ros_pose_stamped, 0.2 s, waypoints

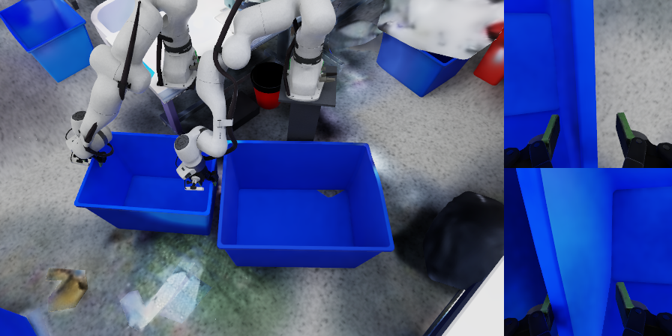R -409 123 369, -1 -19 -98, -6 98 -19, 64. L -375 735 370, -15 19 -97, -5 98 20, 64. Camera -1141 -247 1802, 51 10 -86, 15 -99 -3
right_pose: {position: {x: -0.4087, y: 0.1235, z: 0.3689}, orientation: {x: 0.027, y: -0.995, z: 0.095, w: 0.007}}
right_gripper: {position: 0.0638}
left_pose: {position: {x: -0.3749, y: 0.7350, z: 0.3703}, orientation: {x: 0.034, y: -0.992, z: -0.101, w: 0.071}}
left_gripper: {position: 0.0638}

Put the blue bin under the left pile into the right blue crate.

right_pose: {position: {x: -0.4071, y: 0.1236, z: 0.3701}, orientation: {x: 0.027, y: -0.995, z: 0.099, w: 0.006}}
right_gripper: {position: 0.0242}
left_pose: {position: {x: -0.3751, y: 0.7360, z: 0.3713}, orientation: {x: 0.035, y: -0.992, z: -0.101, w: 0.071}}
left_gripper: {position: 0.0242}
